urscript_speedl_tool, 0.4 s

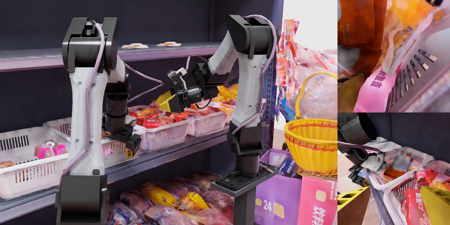R -26 242 1073, -96 23 -16, -17 2 99, 79. L -168 357 952, -14 94 30, 94 22 -26, 94. Camera 412, 0 25 97, 100 0 0

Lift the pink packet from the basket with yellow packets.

speedl(in_tool([0.000, 0.000, 0.000, 0.00, 0.00, 0.00]), a=5) # right
rq_move(39) # right
speedl(in_tool([-0.018, -0.003, -0.015, -0.06, 0.11, 0.50]), a=5) # left
rq_move(0) # left
